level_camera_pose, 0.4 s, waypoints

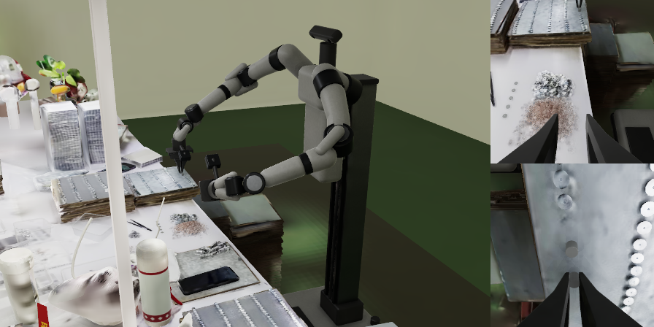R -267 782 2067, 1 100 0, -94 1 -35, 8. L -116 679 1600, -31 42 85, 94 1 34, 23. Camera 845, 0 34 94, 100 0 0
R433695767501600500406501465008 L471670650469542585594501534023

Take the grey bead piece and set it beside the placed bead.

R433696767501600500406501465032 L471670650469542585594501534024
